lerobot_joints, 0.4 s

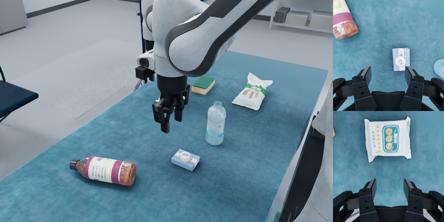R joints 37 39 -31 -96 24 128 140, 665 -136 109, 0 0 -100, 16 99 0, 45. L joints 23 -13 -31 -151 -11 139 -39, 415 194 171, 0 -1 -100, -11 -99 1, 55. Camera 123 743 621, 41 -72 -55, -87 -49 0
{"right_j1.pos": 36.7, "right_j2.pos": 38.5, "right_j3.pos": -31.2, "right_j4.pos": -96.4, "right_j5.pos": 23.6, "right_j6.pos": 127.9, "right_j7.pos": 139.8, "right_grip.pos": 53, "left_j1.pos": 22.5, "left_j2.pos": -12.8, "left_j3.pos": -30.9, "left_j4.pos": -150.5, "left_j5.pos": -10.7, "left_j6.pos": 138.7, "left_j7.pos": -38.7, "left_grip.pos": 64}

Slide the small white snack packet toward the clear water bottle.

{"right_j1.pos": 36.7, "right_j2.pos": 38.5, "right_j3.pos": -31.2, "right_j4.pos": -96.4, "right_j5.pos": 23.6, "right_j6.pos": 128.0, "right_j7.pos": 139.9, "right_grip.pos": 53, "left_j1.pos": 22.8, "left_j2.pos": -13.4, "left_j3.pos": -31.5, "left_j4.pos": -151.3, "left_j5.pos": -10.9, "left_j6.pos": 139.1, "left_j7.pos": -38.8, "left_grip.pos": 65}
